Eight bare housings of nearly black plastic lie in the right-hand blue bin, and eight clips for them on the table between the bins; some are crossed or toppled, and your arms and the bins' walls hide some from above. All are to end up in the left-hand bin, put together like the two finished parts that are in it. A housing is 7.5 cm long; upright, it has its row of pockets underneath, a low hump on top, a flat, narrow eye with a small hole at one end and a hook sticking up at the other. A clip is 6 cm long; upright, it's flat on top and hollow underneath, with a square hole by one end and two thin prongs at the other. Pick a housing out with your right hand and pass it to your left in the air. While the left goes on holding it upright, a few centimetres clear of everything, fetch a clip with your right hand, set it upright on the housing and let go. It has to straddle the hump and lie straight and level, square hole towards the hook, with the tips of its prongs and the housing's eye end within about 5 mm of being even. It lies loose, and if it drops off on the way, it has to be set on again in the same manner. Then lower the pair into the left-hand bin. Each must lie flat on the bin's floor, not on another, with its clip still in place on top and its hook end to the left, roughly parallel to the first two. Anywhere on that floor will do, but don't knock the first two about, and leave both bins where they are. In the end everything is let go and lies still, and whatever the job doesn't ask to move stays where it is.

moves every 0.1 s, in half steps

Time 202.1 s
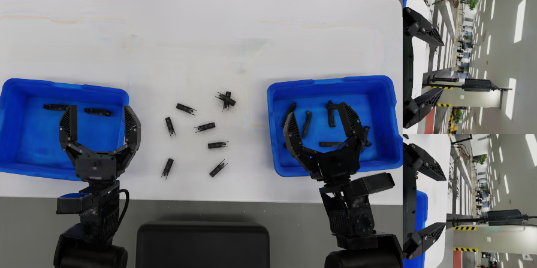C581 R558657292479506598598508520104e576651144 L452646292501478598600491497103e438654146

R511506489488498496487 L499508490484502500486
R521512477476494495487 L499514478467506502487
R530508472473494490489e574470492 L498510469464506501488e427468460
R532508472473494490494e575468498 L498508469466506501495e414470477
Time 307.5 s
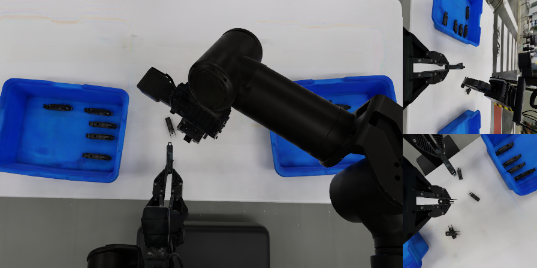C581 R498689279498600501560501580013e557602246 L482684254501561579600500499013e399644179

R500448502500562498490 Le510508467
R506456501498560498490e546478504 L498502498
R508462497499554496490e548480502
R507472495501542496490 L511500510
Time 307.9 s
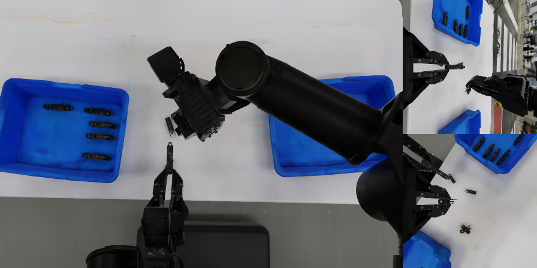C581 R498681279499600501586500551013e565599247 L483684254501562579600500499013e401646176

R497474492502536500490 L524500519e539526483
R497474494500536500490 L531500524e549532482
R495474491500536502490e528476500 L527502522502500500490
R493474491500536502490e526472499 L527502524
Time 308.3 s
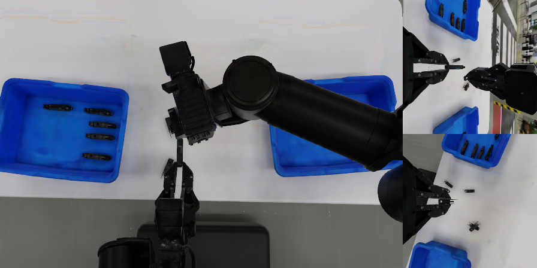C581 R496677277499600501597501526013e571598246 L489684259501561579600500499013e409651176

R499470496502536498490 L529502524
R495472493502536500490 L529502524e552526489
R493472491502534502490 L527504522e553524481
R495482493500522502490 L513506512
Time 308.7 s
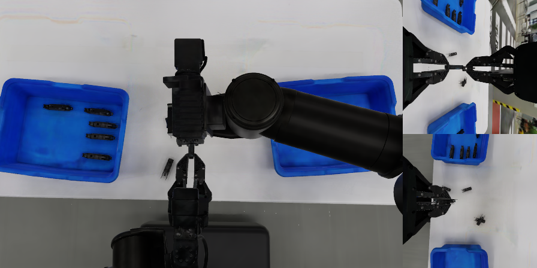C581 R496672277500600502600500501013e575596246 L495683263502560580600500498013e417655176

R497502492500506500490e502486502 L499506504
R499514492e500488502 L496504501
R503516492 L496504501e518506470
R499514494 L496504499e521508464
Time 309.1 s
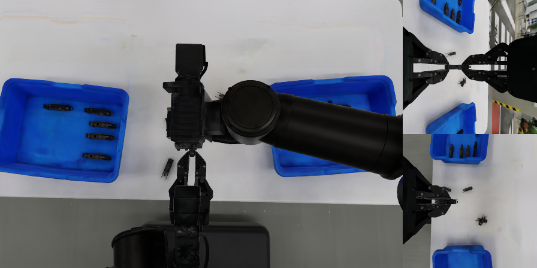C581 R496674275500600502600500499013e575595246 L495684264501560580600500498013e419656175

R499514494 L497506496
R499514492
R499514492
R499512494 Le518504472
